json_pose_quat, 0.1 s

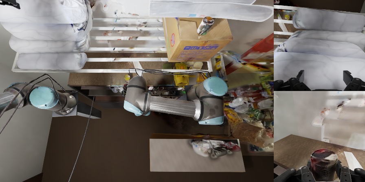R 194 56 281, 85 32 -42, 35 -94 0, 53. L 374 522 991, 49 0 -87, -1 100 -1, 88. Camera -190 -20 1434, 28 -2 -96, -7 -100 0
{"right": {"position": [0.194, 0.056, 0.281], "rotation": [0.096, -0.830, -0.150, -0.529], "gripper": 0.053}, "left": {"position": [0.374, 0.522, 0.991], "rotation": [0.255, -0.005, 0.967, -0.002], "gripper": 0.088}}

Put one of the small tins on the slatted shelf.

{"right": {"position": [0.172, 0.052, 0.393], "rotation": [0.096, -0.831, -0.152, -0.527], "gripper": 0.012}}
